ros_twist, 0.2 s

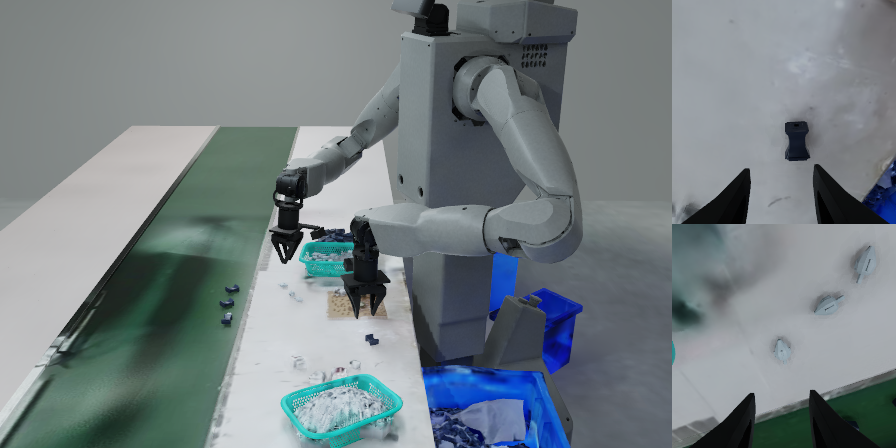R 440 -143 89, 8 2 -100, 67 74 7, 33. L 356 222 80, 0 0 -100, -100 4 0, 39. Camera 972 1697 886, -33 -88 -34, -94 35 0

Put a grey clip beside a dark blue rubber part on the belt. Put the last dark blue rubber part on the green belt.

right_twist: {linear: {x: 0.000, y: 0.012, z: -0.031}, angular: {x: -0.07, y: 0.27, z: 0.62}}
right_gripper: {position: 0.034}
left_twist: {linear: {x: -0.029, y: 0.037, z: -0.005}, angular: {x: 0.00, y: -0.03, z: 0.18}}
left_gripper: {position: 0.040}
